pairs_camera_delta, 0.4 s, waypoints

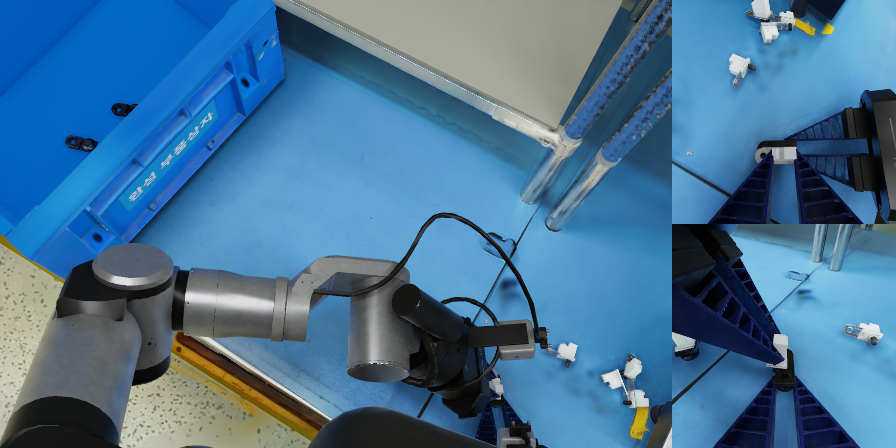R 217 243 1096, -3 -72 69, 100 -5 -1, 18. L 208 214 1067, 62 39 68, 3 86 -52, 21. Camera 1132, 0 -27 -96

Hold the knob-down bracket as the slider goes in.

R: grip=-18 | L: position x=+7 y=+3 z=+6 rotation rx=-0.7 ry=-1.2 rz=+0.4 grip=-21
